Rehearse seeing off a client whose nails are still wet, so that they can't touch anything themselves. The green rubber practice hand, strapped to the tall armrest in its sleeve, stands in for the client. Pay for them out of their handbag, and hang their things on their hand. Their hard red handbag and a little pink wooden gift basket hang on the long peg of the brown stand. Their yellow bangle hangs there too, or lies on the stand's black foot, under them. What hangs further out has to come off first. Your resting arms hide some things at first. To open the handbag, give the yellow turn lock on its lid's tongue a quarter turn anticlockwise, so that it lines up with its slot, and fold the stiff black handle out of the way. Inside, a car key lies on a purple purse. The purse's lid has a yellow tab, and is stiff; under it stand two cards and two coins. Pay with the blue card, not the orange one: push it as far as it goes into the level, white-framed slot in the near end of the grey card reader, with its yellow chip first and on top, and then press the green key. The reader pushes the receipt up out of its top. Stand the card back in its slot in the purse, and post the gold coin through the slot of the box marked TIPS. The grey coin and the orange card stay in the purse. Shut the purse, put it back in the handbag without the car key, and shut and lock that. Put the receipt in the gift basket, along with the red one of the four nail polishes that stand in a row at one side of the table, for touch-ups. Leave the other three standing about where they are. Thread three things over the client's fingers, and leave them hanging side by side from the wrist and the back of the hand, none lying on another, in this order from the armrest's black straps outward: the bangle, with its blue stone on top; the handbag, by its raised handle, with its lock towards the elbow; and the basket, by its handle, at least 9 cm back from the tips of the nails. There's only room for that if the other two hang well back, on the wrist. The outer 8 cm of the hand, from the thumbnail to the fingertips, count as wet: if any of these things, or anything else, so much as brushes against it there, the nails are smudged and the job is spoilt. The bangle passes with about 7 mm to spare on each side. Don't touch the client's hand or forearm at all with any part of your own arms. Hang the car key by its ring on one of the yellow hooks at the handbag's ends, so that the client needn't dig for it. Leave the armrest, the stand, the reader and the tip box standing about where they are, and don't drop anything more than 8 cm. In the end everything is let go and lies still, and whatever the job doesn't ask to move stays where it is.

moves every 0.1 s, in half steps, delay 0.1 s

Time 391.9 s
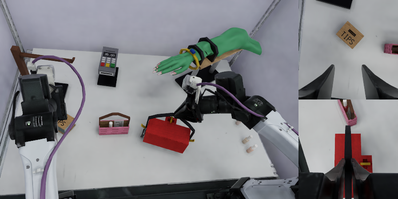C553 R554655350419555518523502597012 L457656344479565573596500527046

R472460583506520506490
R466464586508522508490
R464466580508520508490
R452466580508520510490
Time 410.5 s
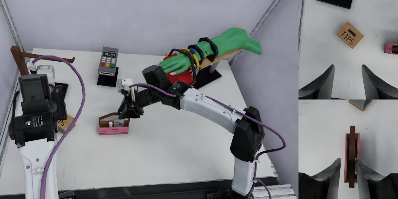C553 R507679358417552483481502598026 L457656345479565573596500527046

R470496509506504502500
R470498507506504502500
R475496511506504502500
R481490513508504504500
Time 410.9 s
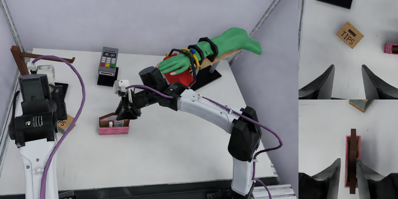C553 R505681357417553483482503598026 L457656345479565573596500527046

R485486515508504504500
R485484515508504504500
R487486513506504504500
R487486513506504504500
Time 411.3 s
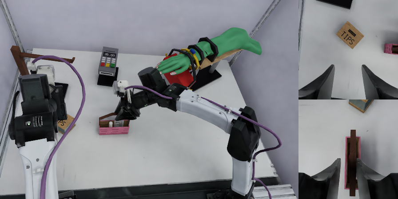C553 R504681357417553484482502598026 L457656345479565573596500527046

R489488511506504504500
R490492508
R496496504
hold
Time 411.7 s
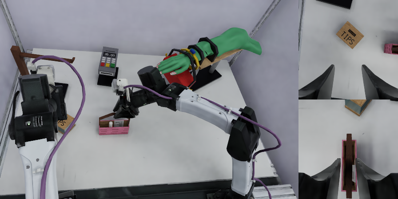C553 R503679358416552486484499599026 L457656345479565573596500527046

hold
hold
hold
R500500500500498500474
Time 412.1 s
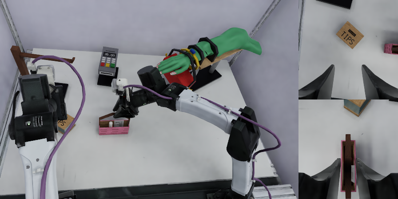C553 R503679359416552487484499599026 L457656345479565573596500527046

R500500500500498500474
R500500500500500500484
R502502498500498500491
R502500498500498500491
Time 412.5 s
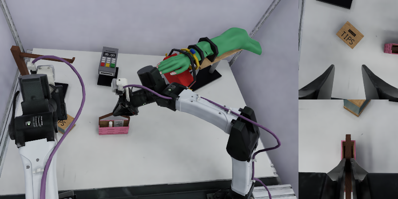C553 R502679359416552487484499599010 L457656345479565573596500527046

R502502498500500500491
R502472498
R502444498
R513424511500508500491
R523414525500518500491
R544430542498534498491
R563434557496548496491
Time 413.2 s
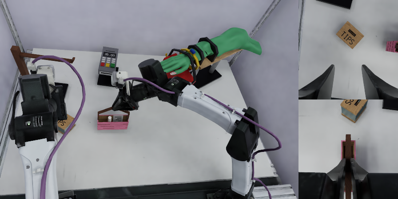C553 R502671360415552490487499599010 L457656345479565573596500527046

R574420570498558500491
R582402578502562504491
R582400576502564504491
R582408574502564504491
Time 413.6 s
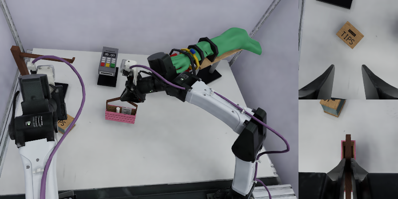C553 R510663371416553512513499599010 L457656345479565573596500527046

R580418572500564502491
R580416574500564502491
R578406576502564504491
R578398574506562508491
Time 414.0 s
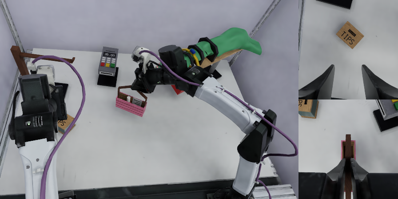C553 R517659380423556530536500593010 L457656345479565573596500527046

R567416557506550508491
R556440539504536506491
R547454524502526504491
R539452518504520504491
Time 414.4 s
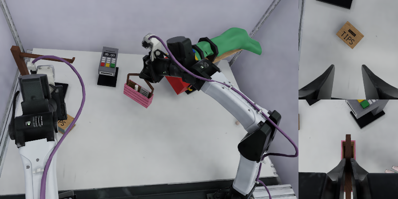C553 R524653388431555546555500584010 L457656345479565573596500527046

R535448518506516506491
R533448520508516506491
R531454517506514506491
R527458513506512506491
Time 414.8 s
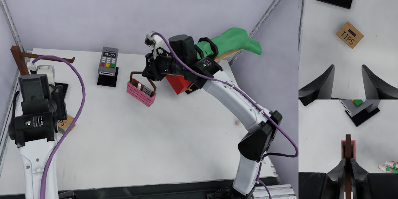C553 R526651390432555548558500581010 L457656345479565573596500527046

R522458509506510506491
R520458507506508506491
R520458507506508506491
R518458507508508506491
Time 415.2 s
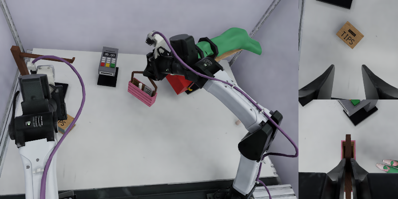C553 R527651390433556549559500581010 L457656345479565573596500527046

R516460507508506506491
R514464503506504506491
R508468500506502506491
R504476498504500504491
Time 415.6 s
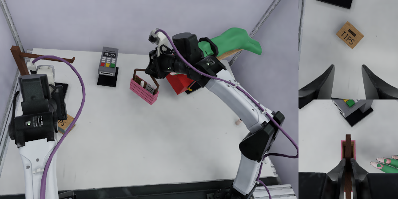C553 R529647392434554552562499579010 L457656345479565573596500527046

R500488498
R496500500
R496510500
R496512500
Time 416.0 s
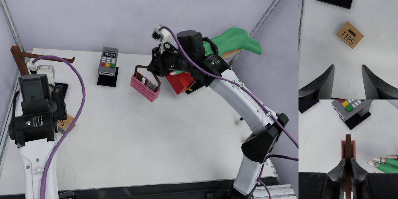C553 R530644391433552554562499578010 L457656345479565573596500527046

R496510500
R496512500
R498510502
R498510502
R498510502
R496510500
R500510504
R506510510498502500491
R511512513
R513512515498504498491
R509512514
R502512508
R500512504
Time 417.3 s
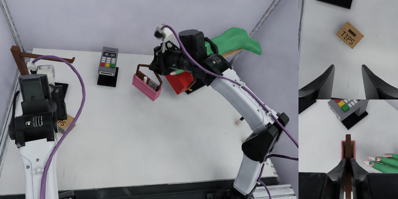C553 R531644393434552555563499577010 L457656345479565573596500527046

R498512502
R498512502
R498512502
R498510504
R498510502
R498510502
R500504502
hold
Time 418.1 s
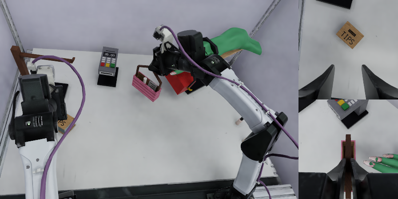C553 R531646393435553554563499577010 L457656345479565573596500527046

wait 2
R513498511502504500491
R525498521502508500491
R536498530500510500491
R542498534500512502491
R542498534500510502491
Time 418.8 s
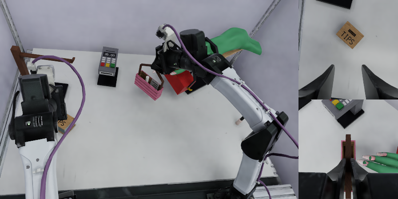C553 R535646397437553556566499575010 L457656345479565573596500527046

R540498532500510500491
R537498528502510500491
R537498526502510500491
R537498526502510500491
